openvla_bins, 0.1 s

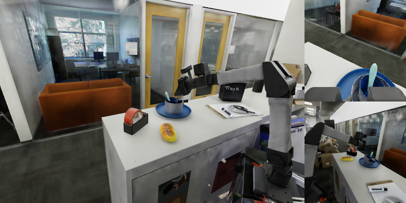R 147 -42 892, -75 12 65, 57 -39 73, 10. Camera 434, 2 -93 -37

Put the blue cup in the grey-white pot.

130 128 126 129 128 128 37
